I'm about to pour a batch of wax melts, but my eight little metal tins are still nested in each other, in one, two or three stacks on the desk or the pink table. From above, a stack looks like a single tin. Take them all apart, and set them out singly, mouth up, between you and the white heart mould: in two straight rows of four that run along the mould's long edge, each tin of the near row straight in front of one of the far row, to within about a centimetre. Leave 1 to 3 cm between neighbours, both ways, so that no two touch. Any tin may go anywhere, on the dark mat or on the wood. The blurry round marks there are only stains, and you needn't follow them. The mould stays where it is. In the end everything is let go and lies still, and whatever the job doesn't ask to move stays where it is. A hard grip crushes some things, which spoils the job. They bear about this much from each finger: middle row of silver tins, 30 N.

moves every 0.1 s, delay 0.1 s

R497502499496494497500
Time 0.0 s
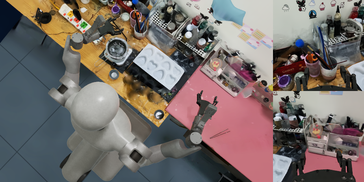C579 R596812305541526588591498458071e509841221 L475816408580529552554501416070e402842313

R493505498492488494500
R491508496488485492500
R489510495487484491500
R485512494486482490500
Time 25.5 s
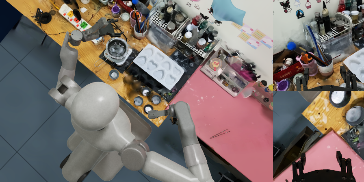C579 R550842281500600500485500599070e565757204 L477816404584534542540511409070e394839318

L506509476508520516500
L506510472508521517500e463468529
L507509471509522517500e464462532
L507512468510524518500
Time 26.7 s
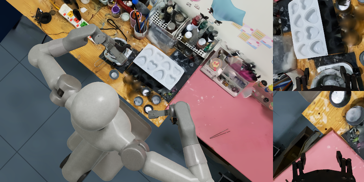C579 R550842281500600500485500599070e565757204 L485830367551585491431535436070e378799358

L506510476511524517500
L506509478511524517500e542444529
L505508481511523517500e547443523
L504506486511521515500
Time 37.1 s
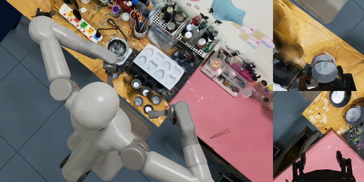C579 R550842281500600500485500599070e565757204 L464860347499600500400499502059e398760372

L501494501
hold
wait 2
L506500491
L513500482
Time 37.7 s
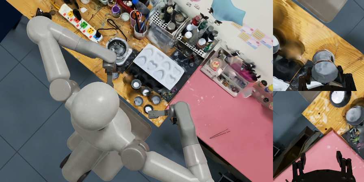C579 R550842281500600500485500599070e565757204 L465856347500600500400500502059e398759372

L523501467
L530502458
L532506454
L532509456
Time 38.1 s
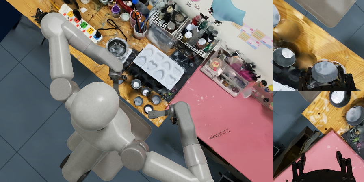C579 R550842281500600500485500599070e565757204 L474856334500600501400500501059e414759374

L528511460
L525512465
L517517476
L510521484
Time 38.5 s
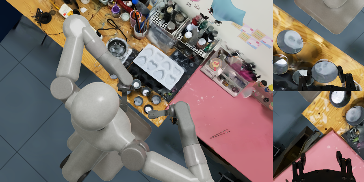C579 R550842281500600500485500599070e565757204 L484860320500600501400500502059e434764373

L504519493
L500516497
L500509500500500500514
L499504499500500501513
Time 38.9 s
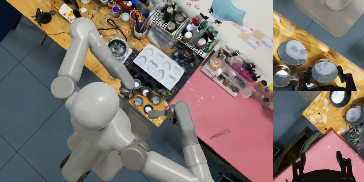C579 R550842281500600500485500599070e565757204 L487867317500600500400500502059e440770372

L500501499500500500510
L500501499
hold
hold
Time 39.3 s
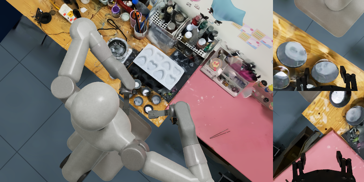C579 R550842281500600500485500599070e565757204 L487868316500600500400500502070e440770372

hold
L498492503
L496483506
L487482520
L478487532
L468491545
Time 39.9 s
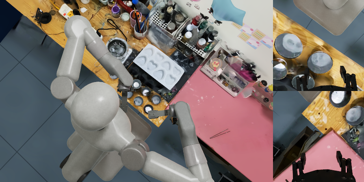C579 R550842281500600500485500599070e565757204 L484863320500600500400500503070e435766373

L463492550
L466493546
L471494539
L479495529
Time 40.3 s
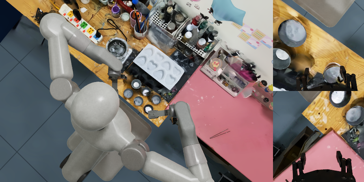C579 R550842281500600500485500599070e565757204 L469860340500600500400500503070e409760374

L484496521
L492498511
L498499504
hold
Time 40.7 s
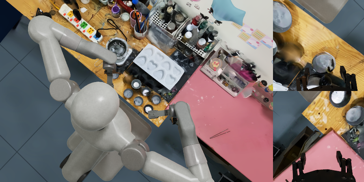C579 R550842281500600500485500599070e565757204 L464859347500600500400500502070e398759372

hold
L500509501
L501519501
L499520499
L499516499
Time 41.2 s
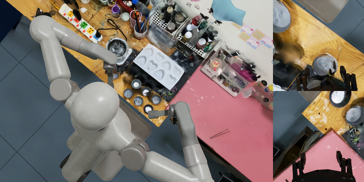C579 R550842281500600500485500599070e565757204 L465862347501600500400501502070e399760373

L499509500500500501494
L499504500500500501494
L500500500500500500488e497506500
L500500500500500500488e496506500
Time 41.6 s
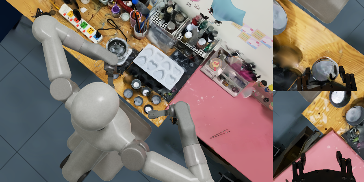C579 R550842281500600500485500599070e565757204 L464866347500600500400500502064e401762373

L500500499500500500488
L499500499500500500488
L499493499500500500494
L499487500500500500494
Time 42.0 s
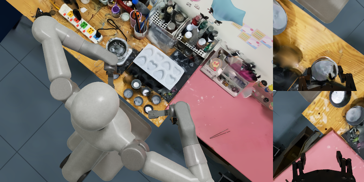C579 R550842281500600500485500599070e565757204 L464866347500600500400500502059e400763373

L502478501500500499494
L502474501500500499504
L503482501
L502493501
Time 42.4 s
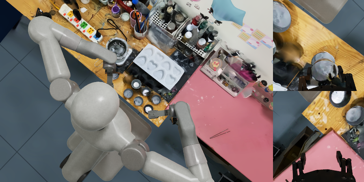C579 R550842281500600500485500599070e565757204 L464859347500600500400500502059e397760372

hold
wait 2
L504499490
L509500479
L512501468
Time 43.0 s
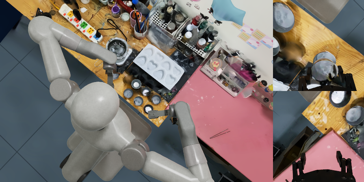C579 R550842281500600500485500599070e565757204 L465858345500600500400500501059e399760373

L514501464
L512505468e540499505
L509509474e535501503
L504517486
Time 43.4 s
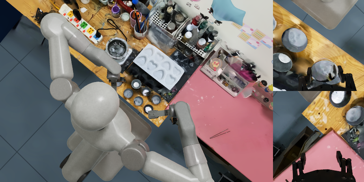C579 R550842281500600500485500599070e565757204 L470859332501600500400501501059e412760375

L501524492
L499522498
L498516498
L500509500500500501514
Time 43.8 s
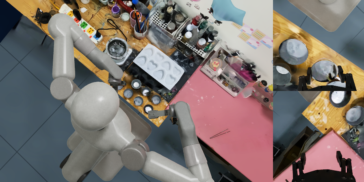C579 R550842281500600500485500599070e565757204 L471866329500600500400500502059e418764375

L500504500500500501512
L500501500500500500510
hold
hold
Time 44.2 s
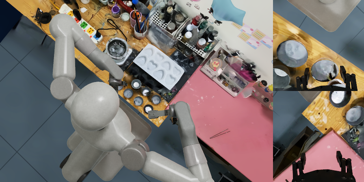C579 R550842281500600500485500599070e565757204 L471868329500600500400500502070e419764376

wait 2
L498491505
L496481511
L491481528
L487486543
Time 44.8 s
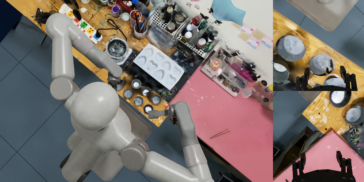C579 R550842281500600500485500599070e565757204 L469864332499600500400499503070e414762375

L486492542
L489494533
L494497517
L499499507
